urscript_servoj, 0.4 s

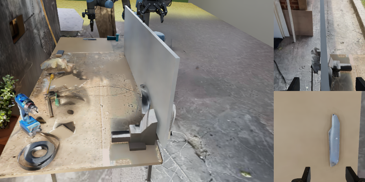R joints -52 -111 -96 -64 92 44, 553 -118 116, 0 0 -100, -11 -99 0, 59. L joints -17 -120 -43 -61 100 -9, 330 1171 536, 5 74 -67, 100 -7 0, 87. Camera 681 2200 804, -23 -82 -53, -97 24 6
servoj([-0.9091, -1.9410, -1.6712, -1.1091, 1.5972, 0.7682]) # right
rq_move(84) # right
servoj([-0.2962, -2.0907, -0.7539, -1.0660, 1.7520, -0.1642]) # left
rq_move(1) # left

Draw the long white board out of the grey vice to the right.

servoj([-0.8803, -1.9190, -1.6683, -1.0979, 1.6057, 0.7179]) # right
rq_move(85) # right
servoj([-0.2948, -2.0907, -0.7530, -1.0660, 1.7516, -0.1625]) # left
